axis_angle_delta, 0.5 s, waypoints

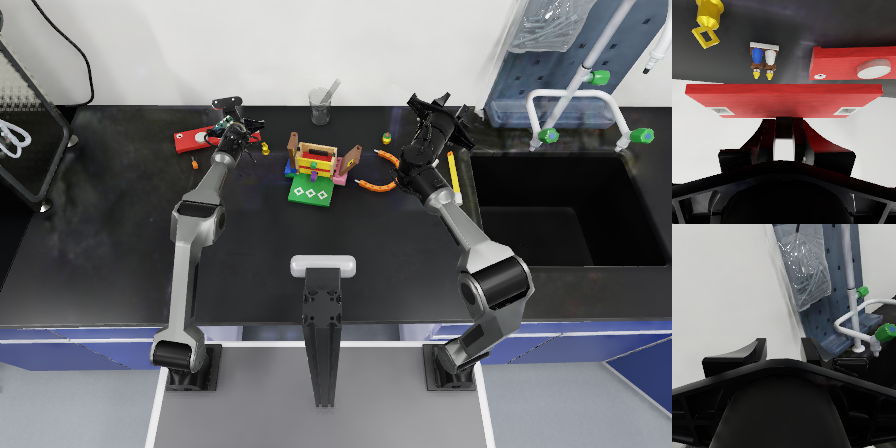R 461 -282 402, 86 -50 -13, -51 -80 -31, 34. L 675 258 116, 79 17 -59, -21 98 -1, 16. Camera -199 -12 1038, 50 -2 -87, -1 -100 2

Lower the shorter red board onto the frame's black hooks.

right position: 0.0 0.0 0.0; rotation: -0.84 0.52 0.17 0.1; gripper: 3.5
left position: -1.4 -11.4 12.0; rotation: -0.04 -0.62 -0.79 12.1; gripper: 0.0
